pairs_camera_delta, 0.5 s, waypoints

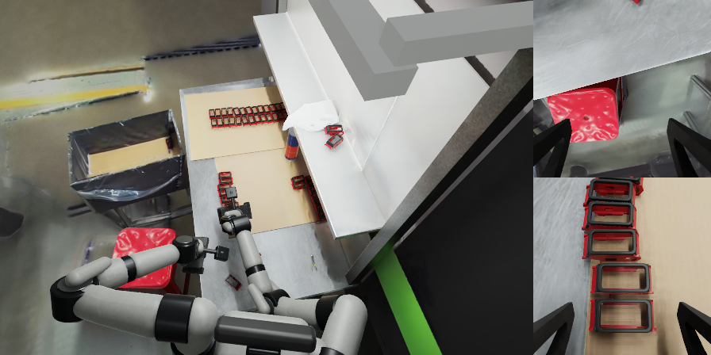R -135 132 1345, -17 -14 98, 97 -19 14, 82. L -237 290 1138, -5 56 83, -6 82 -56, 76. Camera 1256, 3 -55 -84

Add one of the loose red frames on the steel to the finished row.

R: position x=+110 y=-25 z=-23 rotation rx=-0.5 ry=-0.2 rz=+0.4 grip=+1 | L: position x=+5 y=+1 z=+1 rotation rx=+0.0 ry=+2.5 rz=+3.7 grip=-1
